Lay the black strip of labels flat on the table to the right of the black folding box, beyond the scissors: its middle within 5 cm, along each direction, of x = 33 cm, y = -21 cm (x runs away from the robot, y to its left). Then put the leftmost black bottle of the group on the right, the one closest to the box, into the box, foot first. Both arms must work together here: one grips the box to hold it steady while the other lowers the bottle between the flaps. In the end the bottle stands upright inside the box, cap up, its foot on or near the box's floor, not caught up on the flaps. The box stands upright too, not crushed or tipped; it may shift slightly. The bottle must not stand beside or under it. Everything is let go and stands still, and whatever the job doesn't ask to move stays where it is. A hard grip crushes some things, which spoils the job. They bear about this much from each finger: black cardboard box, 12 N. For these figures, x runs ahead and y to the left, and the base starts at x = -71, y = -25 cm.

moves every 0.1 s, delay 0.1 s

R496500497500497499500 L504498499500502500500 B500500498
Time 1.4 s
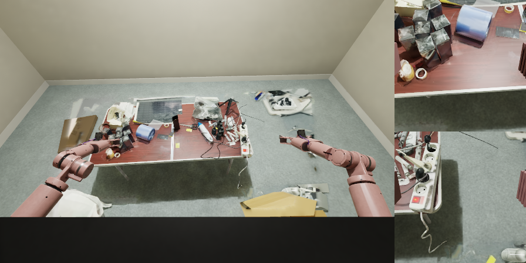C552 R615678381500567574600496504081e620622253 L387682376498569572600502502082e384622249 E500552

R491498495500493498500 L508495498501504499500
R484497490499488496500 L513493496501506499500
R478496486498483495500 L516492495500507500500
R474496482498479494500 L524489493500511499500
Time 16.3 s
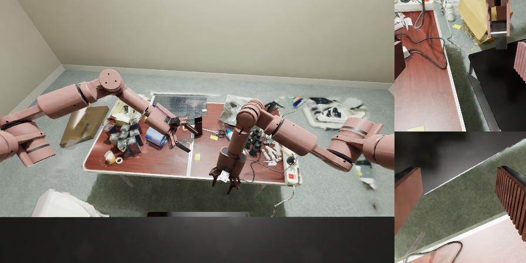C552 R523669308487596475412501547055e593598305 L498635339577559475469500405078e385582317 E500552

B519506506
B519506506
B519506507
B519506507
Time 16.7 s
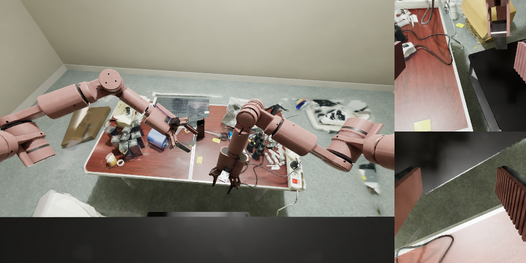C552 R523669308487596475412501547055e593598305 L498635339577559475469500405078e385582317 E500552

B519505506
B519505506
B520505506
B520505506
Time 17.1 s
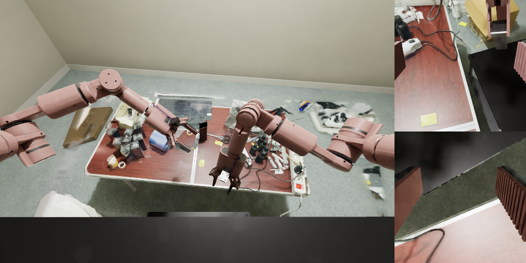C552 R523669308487596475412501547055e593598305 L498635339577559475469500405078e385582317 E500552

B520506506
B520506506
B519506506
B519505506
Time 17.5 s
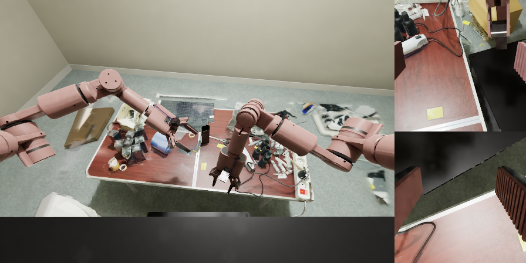C552 R523669308487596475412501547055e593598305 L498635339577559475469500405078e386582317 E500552

B519505506
B519505506
B519506506
B520506506
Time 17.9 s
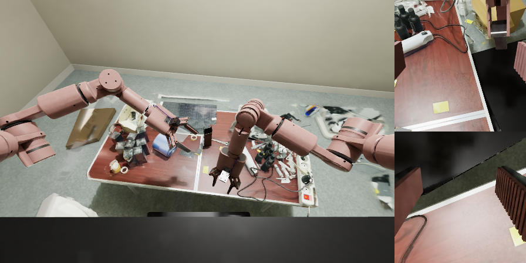C552 R523669308487596475412501547055e593598305 L498635339577559475469500405078e385582317 E500552

B520506506
B520505506
B519505506
B519505506
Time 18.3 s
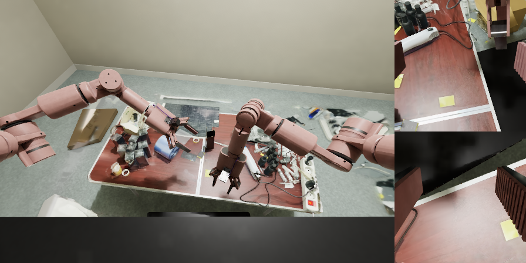C552 R523669308487596475412501547055e593598305 L498635339577559475469500405078e385582317 E500552

B519505506
B519505506
B520506506
B520506506
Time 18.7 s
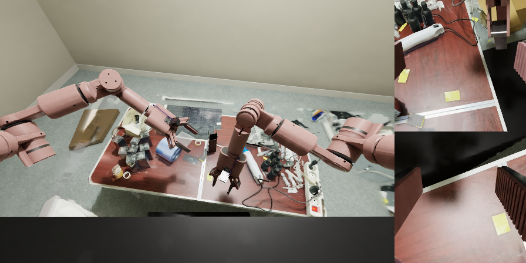C552 R523669308487596475412501547055e593598305 L498635339577559475469500405078e385582317 E500552

B520506506
B519505506
B519505506
B519505506
